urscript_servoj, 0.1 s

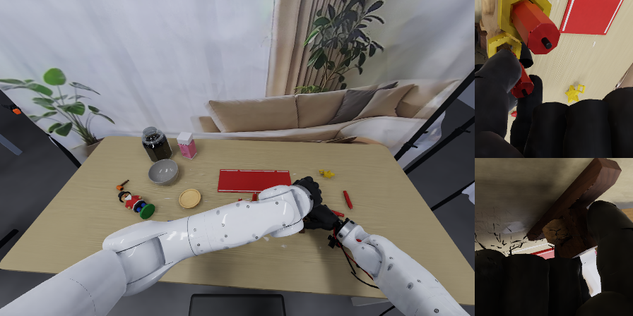R joints -99 -45 70 -77 -38 -32 -14, 392 -248 25, 1 87 -50, -100 1 0, 24, tips 11 -131 202, 19 -155 192, -4 -128 129, 4 -129 100, 23 -132 101. L joints 47 -92 -15 -85 81 1 -45, 386 -222 151, 0 0 -100, 74 -67 0, 12, tips -6 151 189, 1 161 180, -21 138 96, -6 135 87, 10 128 81. Camera 90 -17 708, 67 1 -74, 1 -100 -1
servoj([-1.7206, -0.7887, 1.2249, -1.3384, -0.6583, -0.5538, -0.2452]) # right
rq_move(193) # right
set_thumb([0.011, -0.131, 0.202]) # right
set_index([0.019, -0.155, 0.192]) # right
set_middle([-0.004, -0.128, 0.129]) # right
set_ring([0.004, -0.129, 0.100]) # right
set_little([0.023, -0.132, 0.101]) # right
servoj([0.8250, -1.6018, -0.2685, -1.4909, 1.4089, 0.0215, -0.7824]) # left
rq_move(222) # left
set_thumb([-0.006, 0.151, 0.189]) # left
set_index([0.001, 0.161, 0.180]) # left
set_middle([-0.021, 0.138, 0.096]) # left
set_ring([-0.006, 0.135, 0.087]) # left
set_little([0.010, 0.128, 0.081]) # left

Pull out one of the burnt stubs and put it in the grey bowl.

servoj([-1.7274, -0.7807, 1.2267, -1.3492, -0.6483, -0.5480, -0.2322]) # right
rq_move(255) # right
servoj([0.8160, -1.6032, -0.2764, -1.5033, 1.4042, 0.0168, -0.7944]) # left
rq_move(255) # left
set_thumb([-0.006, 0.151, 0.190]) # left
